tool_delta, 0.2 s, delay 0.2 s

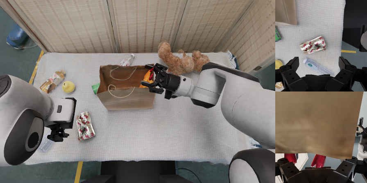R 28 577 332, -95 -18 24, -22 -12 -97, 85. L -274 577 114, 0 100 0, 2 0 -100, 85. Camera 892, 0 92 39, 100 0 0

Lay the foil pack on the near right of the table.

R480502491500501500499 L496493515500500514500
